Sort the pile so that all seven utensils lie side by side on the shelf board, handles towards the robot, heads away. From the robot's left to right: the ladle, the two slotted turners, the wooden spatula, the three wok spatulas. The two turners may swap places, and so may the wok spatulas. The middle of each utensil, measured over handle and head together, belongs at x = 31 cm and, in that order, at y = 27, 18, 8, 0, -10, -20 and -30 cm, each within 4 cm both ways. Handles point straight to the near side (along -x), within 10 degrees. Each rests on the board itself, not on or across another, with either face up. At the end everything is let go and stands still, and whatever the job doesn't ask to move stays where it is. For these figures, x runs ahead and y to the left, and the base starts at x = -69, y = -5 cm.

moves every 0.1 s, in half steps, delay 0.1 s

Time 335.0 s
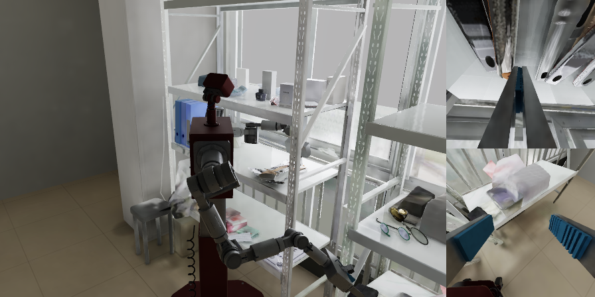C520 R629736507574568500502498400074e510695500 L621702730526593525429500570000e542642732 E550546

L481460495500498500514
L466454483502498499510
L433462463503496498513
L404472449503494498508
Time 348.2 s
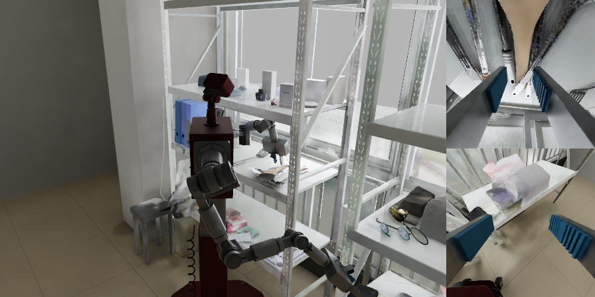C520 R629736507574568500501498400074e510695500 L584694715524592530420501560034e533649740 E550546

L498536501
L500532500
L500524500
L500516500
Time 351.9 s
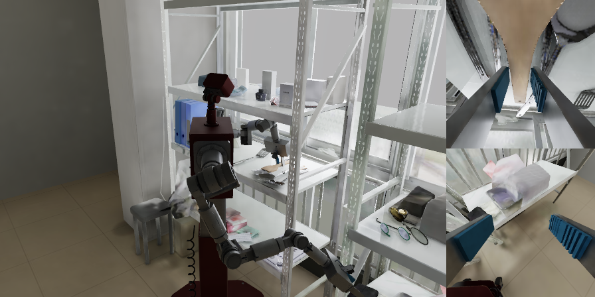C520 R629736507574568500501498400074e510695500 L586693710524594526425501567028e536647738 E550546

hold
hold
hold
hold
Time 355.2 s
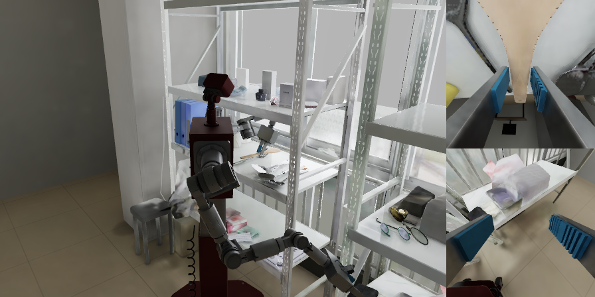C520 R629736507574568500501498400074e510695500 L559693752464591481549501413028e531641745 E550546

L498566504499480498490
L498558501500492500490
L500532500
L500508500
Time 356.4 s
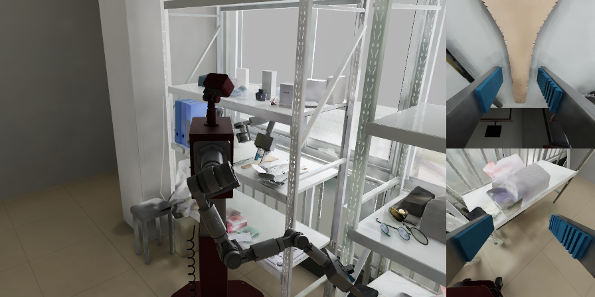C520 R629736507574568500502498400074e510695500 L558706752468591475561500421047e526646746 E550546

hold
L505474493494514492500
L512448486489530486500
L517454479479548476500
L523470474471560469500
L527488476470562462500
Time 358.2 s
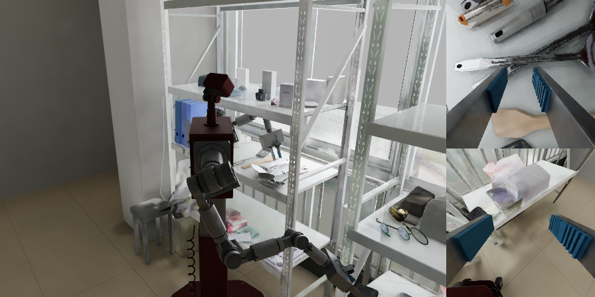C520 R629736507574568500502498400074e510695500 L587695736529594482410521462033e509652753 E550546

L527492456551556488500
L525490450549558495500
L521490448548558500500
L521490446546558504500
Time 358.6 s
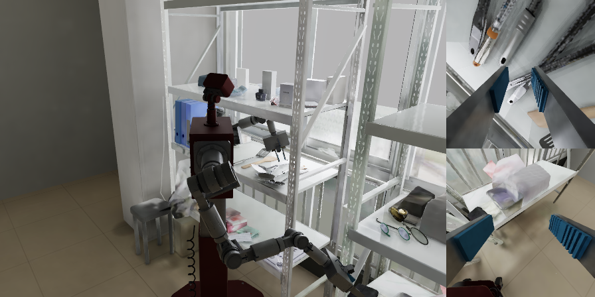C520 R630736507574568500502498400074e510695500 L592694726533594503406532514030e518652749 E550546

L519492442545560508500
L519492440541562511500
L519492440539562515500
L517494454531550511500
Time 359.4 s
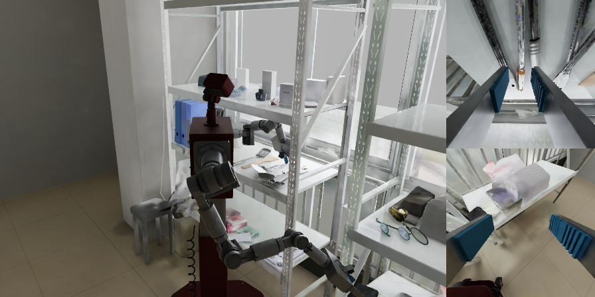C520 R629736507574568500501498400074e510695500 L599691707533591524440500580030e539647735 E550546

hold
hold
L504510505497498502494
L509520508495496507494
L511530507495496507500
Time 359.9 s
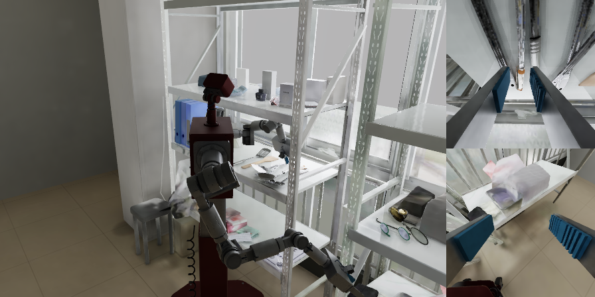C520 R629736507574568500501498400074e510695500 L600692708532592524439501579026e539647735 E550546

L509536505495496504500
L507536505
L505534503500498503500
L501524502
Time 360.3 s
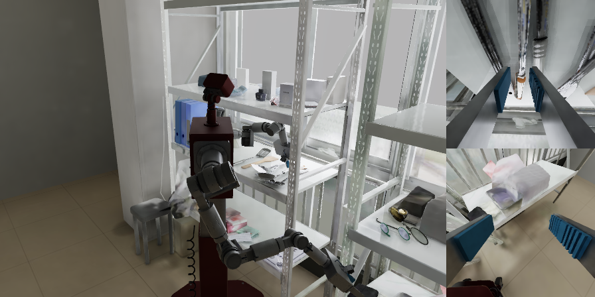C520 R629736507574568500501498400074e510695500 L601699709529593522437501578025e538649735 E550546

L500514500
L500508500
hold
hold
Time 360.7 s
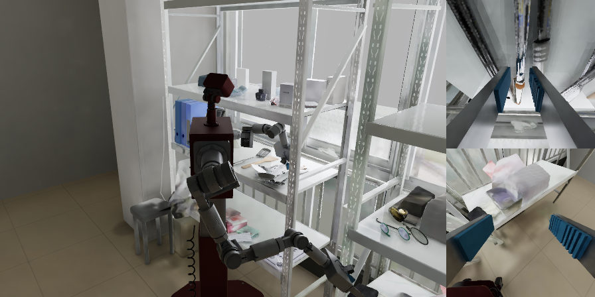C520 R629736507574568500501498400074e510695500 L601702709528593522437500577025e537650735 E550546

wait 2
L499502498
L500504497
L502506499
L500506500
L500506500
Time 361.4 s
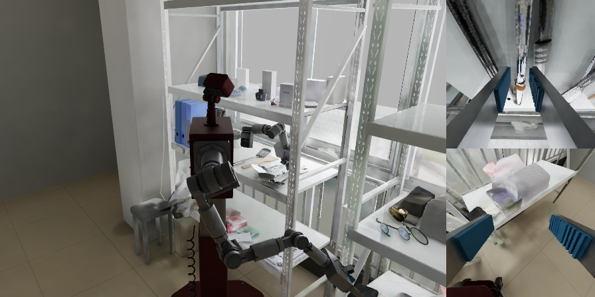C520 R629736507574568500501498400074e510695500 L601702709528593522437500578025e537650735 E550546

L500506500
L500506500
L500506500
hold
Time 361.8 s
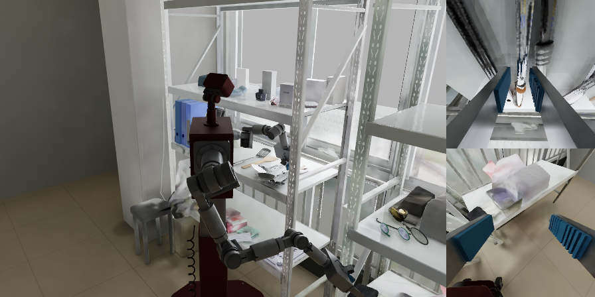C520 R629736507574568500501498400074e510695500 L601703709528593522437500578025e537650735 E550546

hold
hold
hold
L499500498499500498476
L499500498499500498476
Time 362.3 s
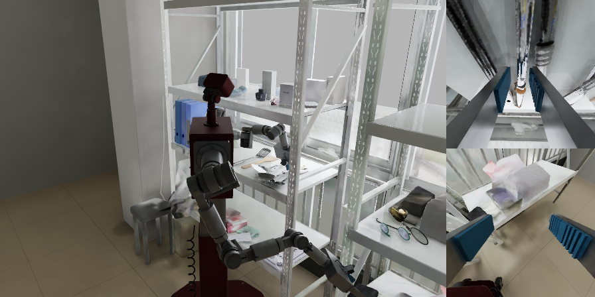C520 R629736507574568500501498400074e510695500 L601704709528593522437500578018e537650735 E550546

L500500500500500500491
L500500500500500500491
L500500500499500498491
L504498492500496500491
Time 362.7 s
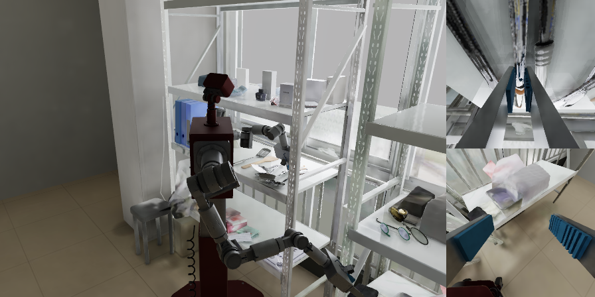C520 R629736507574568500501498400074e510695500 L601704709528593522437501578010e537651734 E550546

L508496481500492500491
L513488475500490500491
L515482473500492500491
L509478483
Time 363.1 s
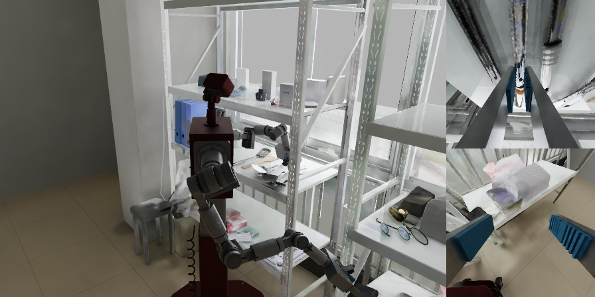C520 R629736507574568500502498400074e510695500 L603703705527593524433500574010e540650731 E550546

L502476496
L500468500
L500458500
L500460500
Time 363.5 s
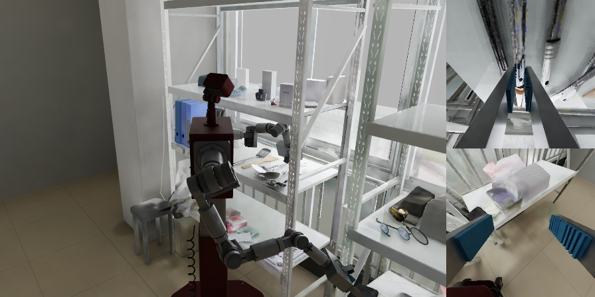C520 R629736507574568500502498400074e510695500 L604697704526593524431500573010e543647729 E550546

L500468500
L502484499
L502496499
hold
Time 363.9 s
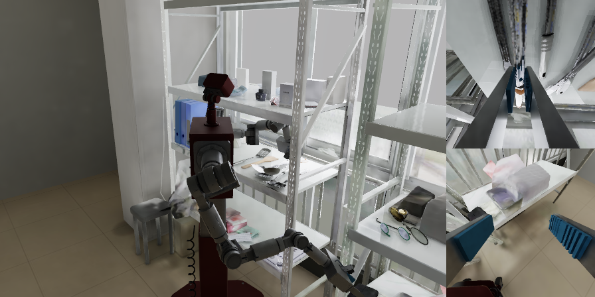C520 R629736507574568500502498400074e510695500 L604691704526593524431501573010e544644729 E550546

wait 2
L488500530499490498491
L476500560499478498491
L460502582497466500491
L448504589496460501491
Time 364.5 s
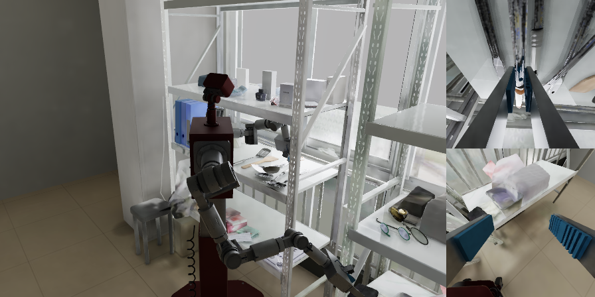C520 R629736507574568500501498400074e509695500 L600691712525593526424502565010e541645733 E550546

L443504593495456504491
L442504591495456504491
L444504587497454502491
L444504587498452501491
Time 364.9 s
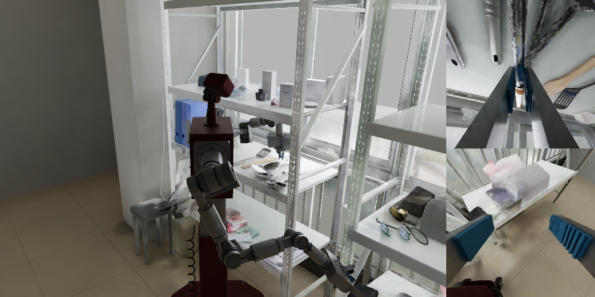C520 R629736507574568500501498400074e509695500 L589691731514595529407502538010e532646742 E550546

L445502586500452503491
L446500583500452503491
L448500579501450502491
L448500576502448503491
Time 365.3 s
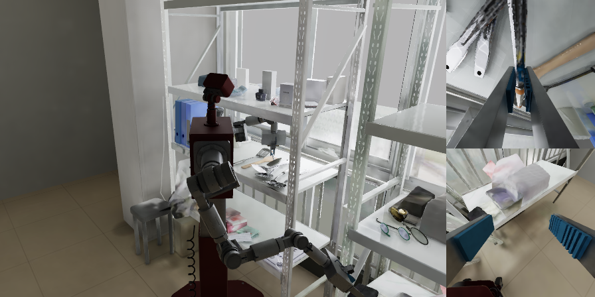C520 R629736507574568500501498400074e510695500 L577692749501595531400501502010e524645748 E550546

L449498571504446505491
L448496566505446503491
L447496559504444502491
L446496555504442502491
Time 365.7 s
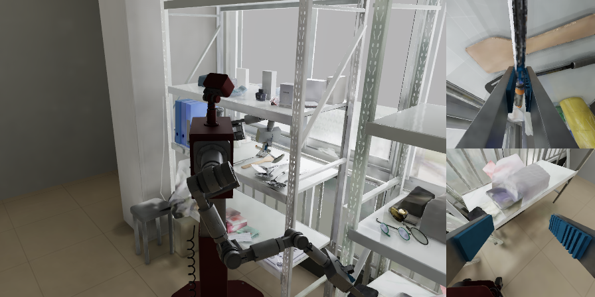C520 R629736507574568500501498400074e510695500 L566692763486594531407498462010e520644751 E550546

L446496545507442502491
L444494539507442502491
L443494532504442502491
L441494526506440501491
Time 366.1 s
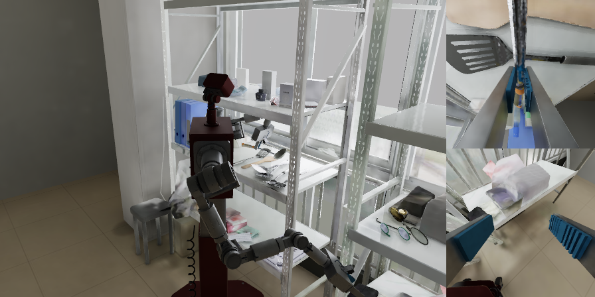C520 R629736507574568500501498400074e509695500 L554691773471592525433500426010e517643753 E550546

L439496520506440501491
L437496517504440502491
L434496516504442502491
L433498515504442499491
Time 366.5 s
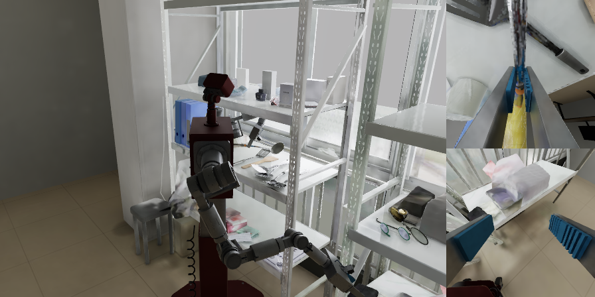C520 R629736507574568500501498400074e509695500 L542689777462591514472503404010e513643755 E550546

L431500516503442498491
L428500518502442499491
L426502520499442498491
L426504522499444498491e438480518
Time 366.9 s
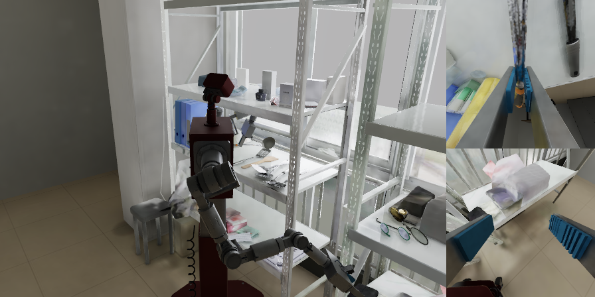C520 R629736507574568500501498400074e509695500 L527689781460592498516505401010e504642758 E550546

L429510533498446497491e444478516
L432514540496446495491
L452534545498454494491
L466554547498464494491
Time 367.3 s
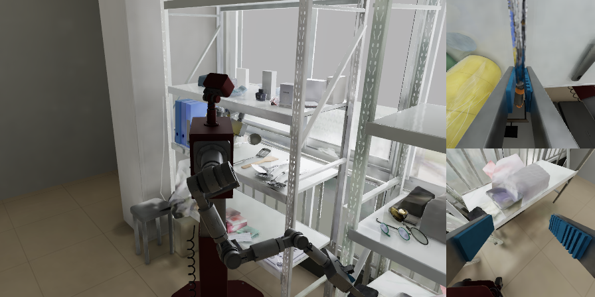C520 R629736507574568500501498400074e510695500 L513692788467592481553501415010e494639761 E550546

L482558529498482497491
L494554512500494500491
L502532503
L500510500
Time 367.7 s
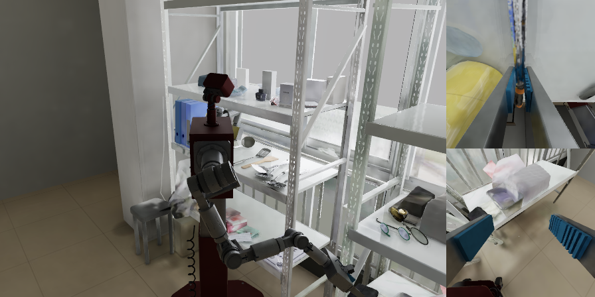C520 R630736507574568500502498400074e510695500 L508704794471593477564501423010e494639761 E550546

hold
hold
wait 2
L500500500500500500517
L500500500500500500517
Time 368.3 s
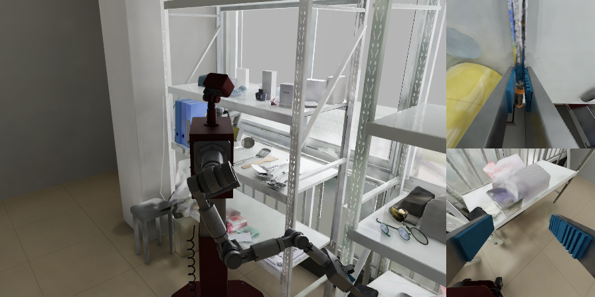C520 R630736507574568500502498400074e510695500 L508704793471593476564500423014e494640760 E550546

L500500500500500500507
hold
hold
hold
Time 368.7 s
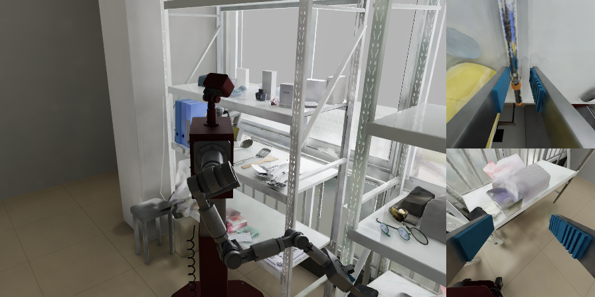C520 R630736507574568500502498400074e510695500 L508704794471593476564500423026e494640761 E550546

L515478486498514494500
L529456469495526491500
L547462453491540489500
L564474445489552486500
